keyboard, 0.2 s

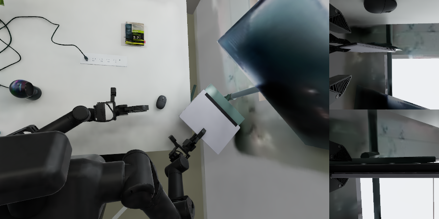R 464 881 -21, 70 -8 71, -4 -100 -7, 18. L 103 840 102, 99 1 11, 1 -100 0, 77. Camera 994, 23 97 11, 97 -23 0

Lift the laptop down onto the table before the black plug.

R> r16 x18 L> x1
